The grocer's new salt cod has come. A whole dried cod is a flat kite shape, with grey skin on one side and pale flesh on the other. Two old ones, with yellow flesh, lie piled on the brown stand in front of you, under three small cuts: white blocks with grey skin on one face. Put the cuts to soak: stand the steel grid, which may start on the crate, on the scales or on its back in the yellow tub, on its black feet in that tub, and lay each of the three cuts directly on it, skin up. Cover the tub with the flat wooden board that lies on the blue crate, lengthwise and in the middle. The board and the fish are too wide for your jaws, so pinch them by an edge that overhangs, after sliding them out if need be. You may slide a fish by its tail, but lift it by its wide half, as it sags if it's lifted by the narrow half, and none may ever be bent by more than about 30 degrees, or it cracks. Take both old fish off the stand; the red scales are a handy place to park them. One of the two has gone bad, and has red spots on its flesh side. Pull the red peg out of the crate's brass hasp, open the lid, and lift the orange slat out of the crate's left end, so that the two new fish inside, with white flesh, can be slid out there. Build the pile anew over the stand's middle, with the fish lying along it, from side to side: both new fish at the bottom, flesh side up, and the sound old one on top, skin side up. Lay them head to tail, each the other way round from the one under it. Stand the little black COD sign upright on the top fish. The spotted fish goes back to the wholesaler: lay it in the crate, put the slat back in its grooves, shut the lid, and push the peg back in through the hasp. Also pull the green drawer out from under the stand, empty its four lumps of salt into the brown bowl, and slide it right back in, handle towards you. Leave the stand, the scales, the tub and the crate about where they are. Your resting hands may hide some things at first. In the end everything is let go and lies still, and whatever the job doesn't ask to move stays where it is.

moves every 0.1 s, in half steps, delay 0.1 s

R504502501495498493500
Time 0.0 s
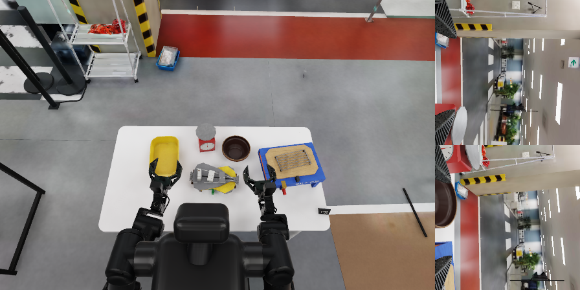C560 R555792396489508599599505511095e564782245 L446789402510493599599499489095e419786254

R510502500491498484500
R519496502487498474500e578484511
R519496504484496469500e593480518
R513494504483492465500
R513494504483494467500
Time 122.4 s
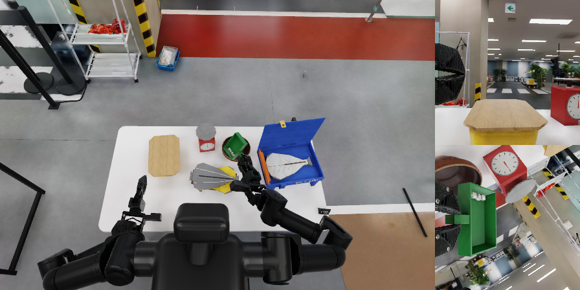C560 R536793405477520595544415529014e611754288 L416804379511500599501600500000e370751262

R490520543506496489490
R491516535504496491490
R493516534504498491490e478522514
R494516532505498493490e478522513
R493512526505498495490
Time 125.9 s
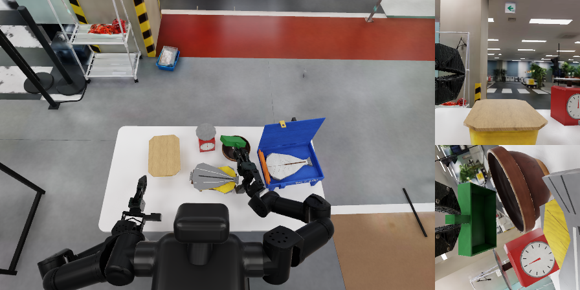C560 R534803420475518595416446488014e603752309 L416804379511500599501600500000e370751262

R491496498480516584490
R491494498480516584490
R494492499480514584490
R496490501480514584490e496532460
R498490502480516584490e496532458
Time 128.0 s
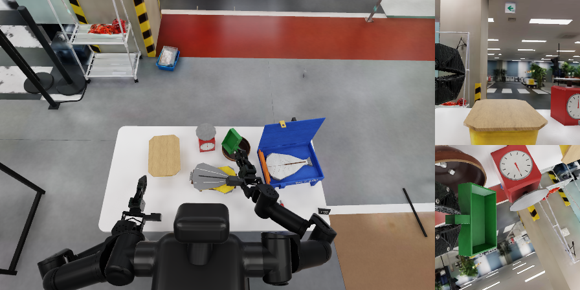C560 R534801412476518595538411527014e604761290 L416804379511500599501600500000e370751262

R516496427491504518490
R516498425491504518490
R513496424491506518490
R511500424489506518490
R510500425491506518490
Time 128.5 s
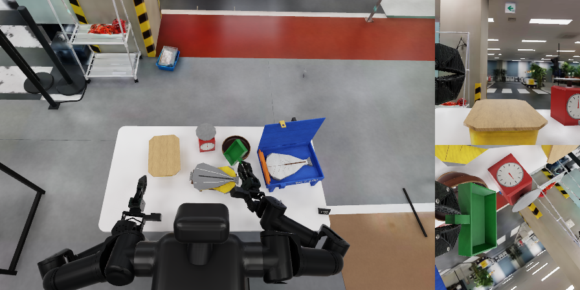C560 R537800395478521595553420530014e611756279 L416804379511500599501600500000e370751262

R508498425491506518490
R503502424489504518490
R499500425491504518490e517470460
R499504423491506518490e513472461
R497506421489506518490
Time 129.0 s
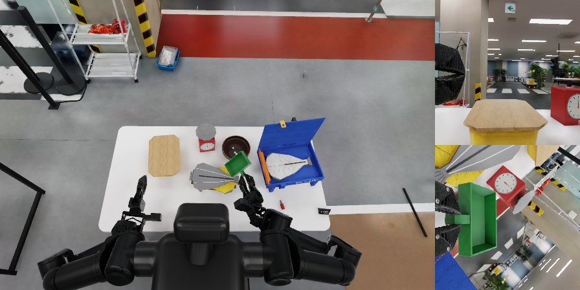C560 R539799375480523595569435531014e616748270 L416804379511500599501600500000e370751262

R495506422489506516490
R493504424489506518490
R491504422489506518490
R493508422491506518490
R490512420490506520490
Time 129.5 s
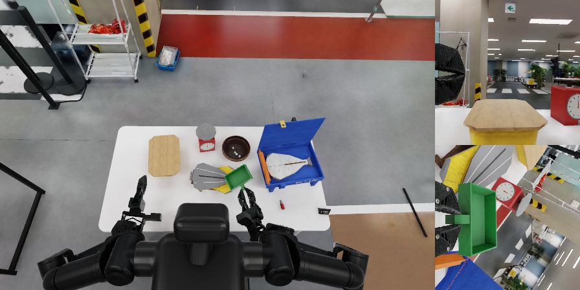C560 R538799357482526595581449530014e619741264 L416804379511500599501600500000e370751262

R490516420487506519490
R490526427488506521490
R488542431487508525490
R493542446490508520490
R493552465489508518490
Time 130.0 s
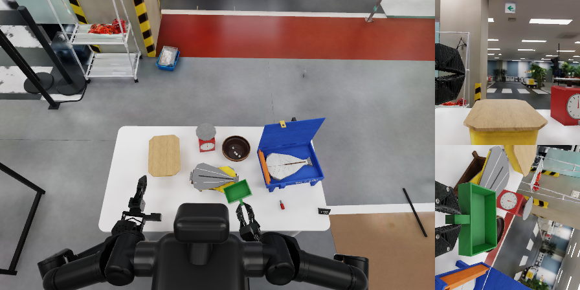C560 R536804342482530594590467528014e618741259 L416804379511500599501600500000e370751262

R493568477490510520490
R494570479490510520490e464544450
R491570487491508518490e460546455
R495574493491510518490
R495576497493510518490
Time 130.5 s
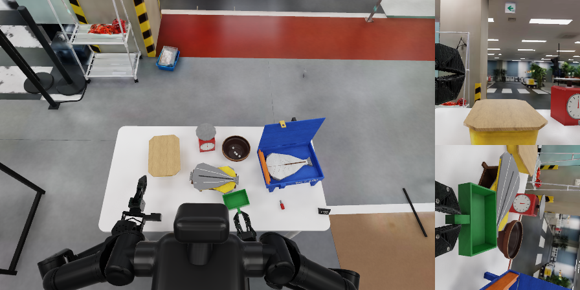C560 R534821338484535592597487521014e609751248 L416804379511500599501600500000e370751262

R478570500493510518490
R462566503493510516490
R456552505495510515490
R445530509498508509490
R431512512498508502490
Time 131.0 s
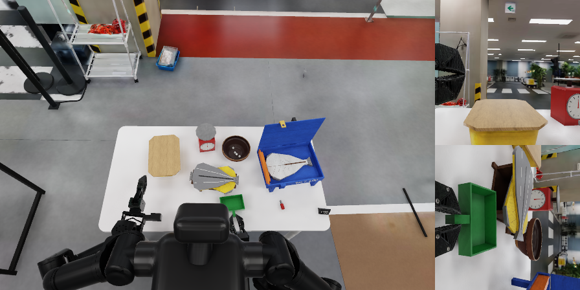C560 R528835338488537592599499514014e597763243 L416804379511500599501600500000e370751262

R422502516500508502490
R423502513500508502490
R431502512500506502490
R441500510498504502490
R453500509498504502490e452520493
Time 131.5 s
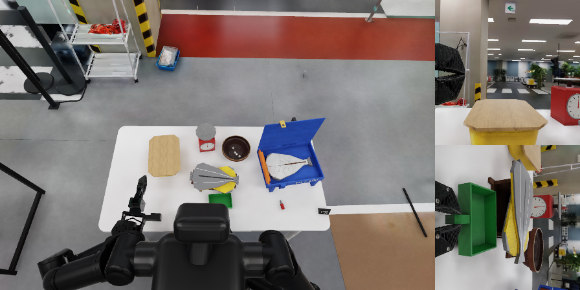C560 R511836342494537593600499507014e582774242 L416804379511500599501600500000e370751262

R465500507e462514491
R475504507
R482506510
R482502512500502500490
R482502510
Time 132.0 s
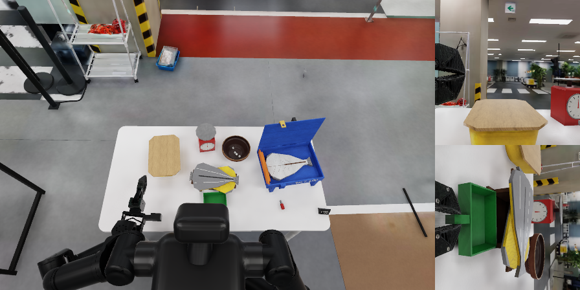C560 R505836344496538593600500504014e574777242 L416804379511500599501600500000e370751262

R481502508
R483502507
R483502507
R487502505
R492502502
